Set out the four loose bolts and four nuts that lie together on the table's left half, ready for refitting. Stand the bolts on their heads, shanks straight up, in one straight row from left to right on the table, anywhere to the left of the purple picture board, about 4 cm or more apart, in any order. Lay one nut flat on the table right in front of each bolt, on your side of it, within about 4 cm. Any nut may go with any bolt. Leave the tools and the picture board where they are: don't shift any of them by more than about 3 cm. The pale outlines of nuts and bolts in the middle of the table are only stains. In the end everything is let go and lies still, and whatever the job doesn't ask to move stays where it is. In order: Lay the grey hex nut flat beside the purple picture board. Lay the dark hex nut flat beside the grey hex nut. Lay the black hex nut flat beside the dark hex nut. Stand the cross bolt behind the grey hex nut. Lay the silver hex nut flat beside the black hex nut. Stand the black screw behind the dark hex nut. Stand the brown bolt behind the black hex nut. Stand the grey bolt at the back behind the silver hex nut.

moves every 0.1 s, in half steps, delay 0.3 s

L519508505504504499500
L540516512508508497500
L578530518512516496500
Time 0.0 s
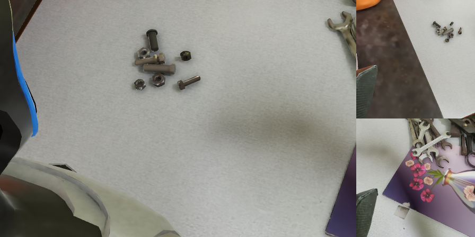C559 R534629298498558582600501502083e509623235 L407613351558559556573494432082e374606291

L599544522515518496500e505534526
L607550523514520499500e507530528
L607550523513522497500
L600542523514522499500
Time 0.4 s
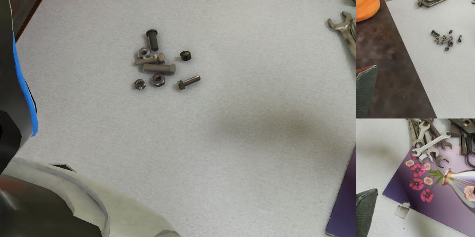C559 R534629298498558582600501502083e509623235 L414616354561554558570498429082e375611295

L590546521512520503500
L579546522509518508500
L575544520507516509500
L566546519504516512500
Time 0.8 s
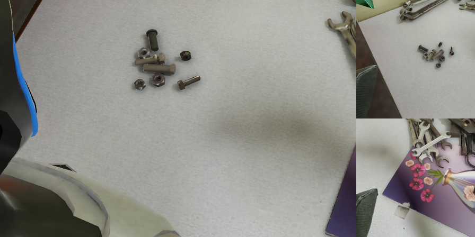C559 R534629298498558582600501502083e509623235 L431624359568548555561503421082e376615301

L560546519503516513500
L552548520500516516500
L548548518498516517500e521468562
L541550516495516519500e527476563
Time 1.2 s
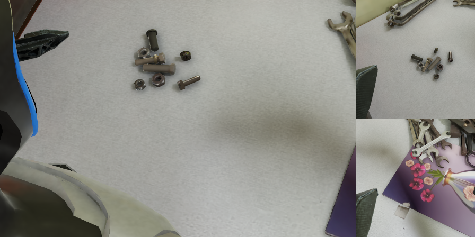C559 R534629298498558582600501502083e509623235 L444631363571550550552510415082e378614311

L537552514492516522500
L532556515489516524500
L526566513484518531500
L522566515483520534500
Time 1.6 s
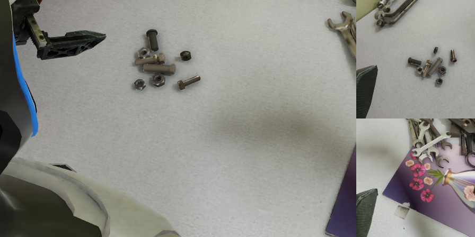C559 R534629298498558582600501502083e509623235 L452639367570558543543514411082e383611323

L519566518483522536500
L517566522480526539500
L515566526478528540500
L508558527482524535500
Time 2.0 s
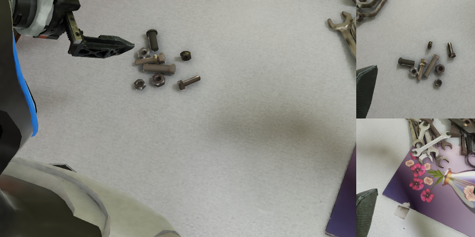C559 R534629298498558582600501502083e509623235 L459648369564571528530510405082e392613333

L505546522485520530500
L502520519495512517500
L504498515501506507500
L505486509
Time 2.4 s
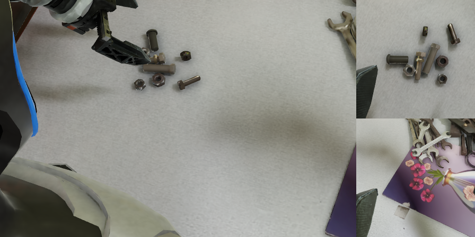C559 R534629298498558582600501502083e509623235 L461661372550586507514500401082e404613342

L512480509506504495500
L513478510508504497500
L513478510508504497500
L511482507506502498500
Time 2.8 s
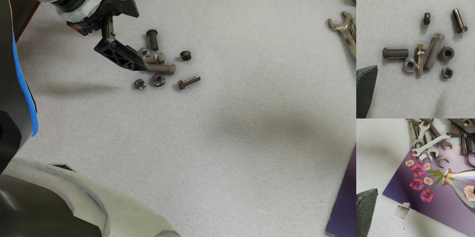C559 R534629298498558582600501502083e509623235 L460665373544590502512496401082e408613344

L507490502
L504494502
L504494502
hold
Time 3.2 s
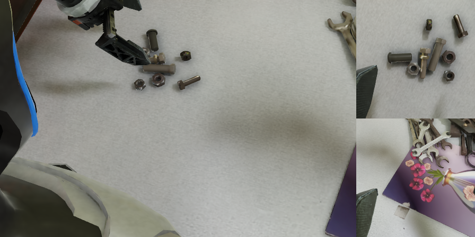C559 R534629298498558582600501502083e509623235 L461663374545589503511499401082e408613344

hold
hold
hold
L494500489501510507500
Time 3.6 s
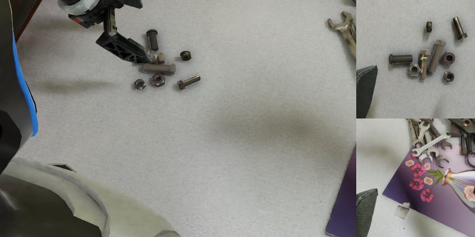C559 R534629298498558582600501502083e509623235 L462662374545589504510499401082e408612344

L488500479501522514500
L477524462504538528460
L470546452503548536460
L472556458502544532460
L477556467499534524473
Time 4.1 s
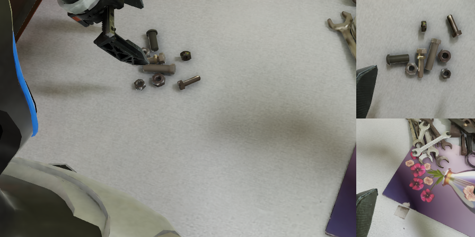C559 R534629298498558582600501502083e509623235 L461661372542591501503500400075e409611344

L485538481500518513485
L488522491499508508495
L492510496
L493508498
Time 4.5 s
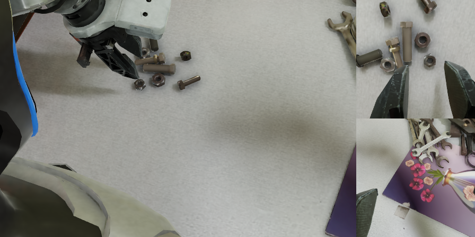C559 R534629298498558582600501502083e509623235 L458668366528596495480500402027e410611345

L494506499
L496504501
L497504500
hold
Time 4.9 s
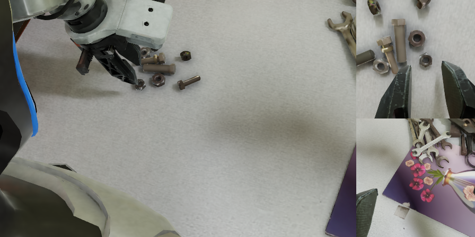C559 R534629298498558582600501502083e509623235 L457670365525597494477499403023e410611345

hold
hold
L497518500
L494536502
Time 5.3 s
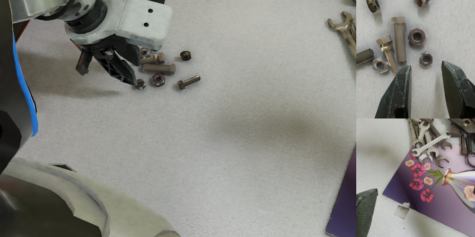C559 R534629298498558582600501502083e509623235 L457671365524597493477499403023e410612345

L497536500
L502524499
L502510499
L500504500
hold
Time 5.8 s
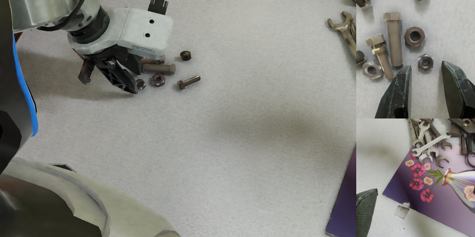C559 R534629298498558582600501502083e509623235 L456676364524597493477499403023e411614344

hold
L500502500500500500477
L499502498500500500477
L499502498500500500488
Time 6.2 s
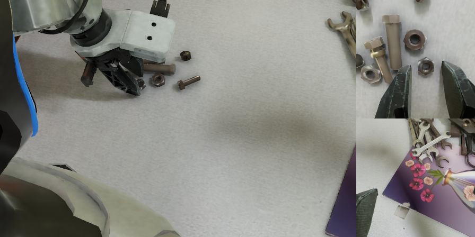C559 R534629298498558582600501502083e509623235 L457676364524597493477499403023e411614344

L499502498500500500488
L499478498500500500488
L499456498
L525456480500510500490
L555468459499522498490
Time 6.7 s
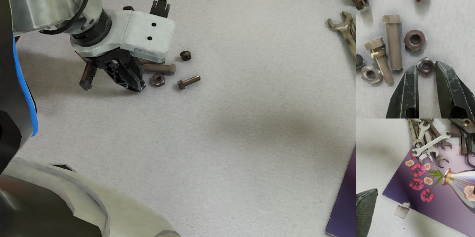C559 R534629298498558582600501502083e509623235 L457676364524597494477499403012e411614345

L591480428500540500490
L604488413501550504490
L617496403501558504490
L613504408501556504490
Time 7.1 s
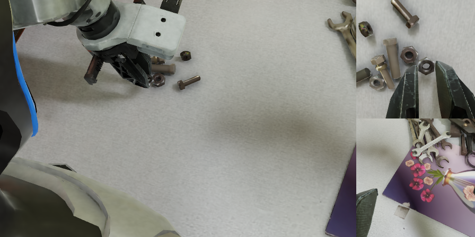C559 R534629298498558582600501502083e509623235 L463670360524597492468500405012e415612346

L615510410501556502490
L614516412500554500490
L590520437502542499490
L568520457502532499490
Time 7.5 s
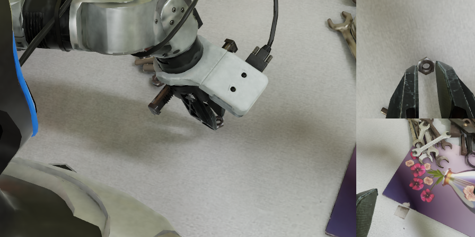C559 R534629298498558582600501502083e509623235 L485669342518597483436499423012e434613345

L533522484503516500490
L513524500503506500490
L502520503
L501514502
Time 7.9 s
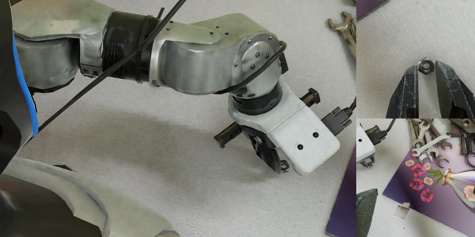C559 R534629298498558582600501502083e509623235 L501673329514597478419499442012e450615338

L502506499
L500502497
hold
hold
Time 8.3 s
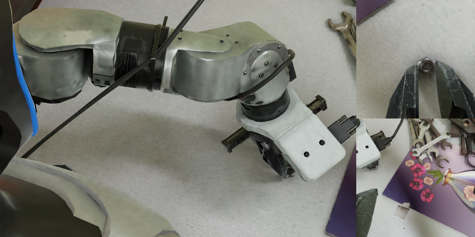C559 R534629298498558582600501502083e509623235 L501676330514597479418499443012e451616337

hold
L500500497500502500514
L502500499500502500509
L502498499500500500506
hold
L500476500
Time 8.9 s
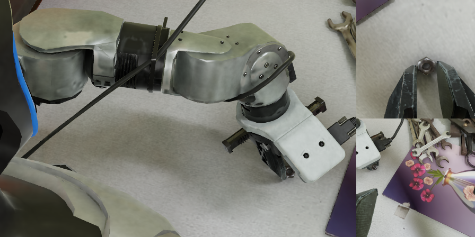C559 R534629298498558582600501502083e509623235 L501676330514597479418499443014e451616337

L502454499
L483454514507510499500
L464470531513518500500
L432482559526538500500
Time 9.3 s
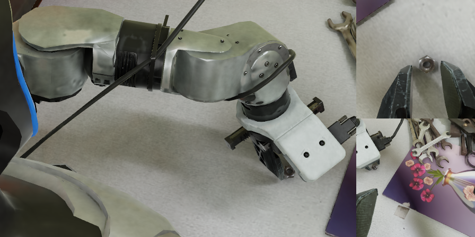C559 R534629298498558582600501502083e509623235 L501674330514597480418500443021e451615337

L413486577537552502500
L399492585541562506500
L397498589543562509500
L398506588541564513504
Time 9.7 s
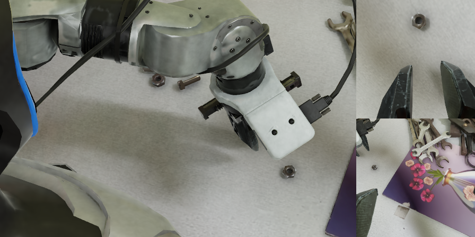C559 R534629298498558582600501502083e509623235 L495669336512598487413504451021e446610342

L396510595542562515500
L415516577532554515500e441494503
L431520562527544515500e456502499
L464514536515526509500
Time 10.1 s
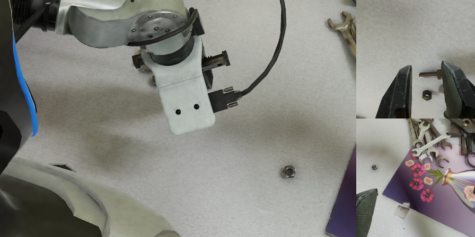C559 R534629298498558582600501502083e509623235 L474668356506599512401507489023e429603348

L486502521508510504500
L496500508
L498498507
L499498506
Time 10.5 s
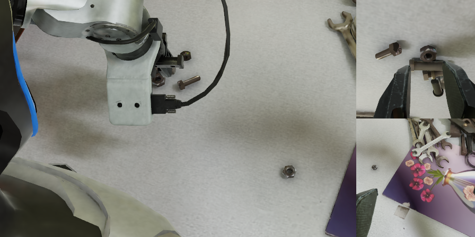C559 R534629298498558582600501502083e509623235 L464671364503597524401500514024e422602348

L498498504
L499498506
hold
hold
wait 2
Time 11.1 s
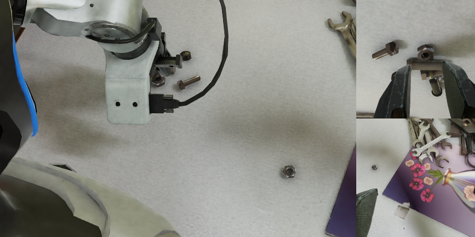C559 R534629298498558582600501502083e509623235 L463671365503597524401499514024e422602348

L501516504
L499532508
L497534505
L494526499
L498514497
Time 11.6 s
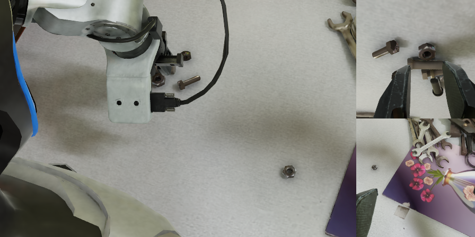C559 R534629298498558582600501502083e509623235 L464672366503597524401500514024e422602348

L499508498
L497506500
L496506498
L496506498
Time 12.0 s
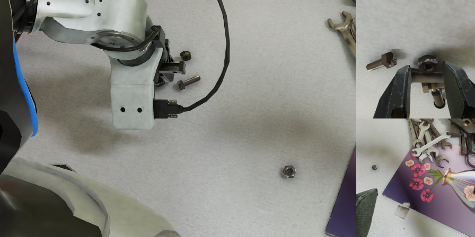C559 R534629298498558582600501502083e509623235 L463676366503597525401500514024e423605348

L496504498
L499504498
hold
hold
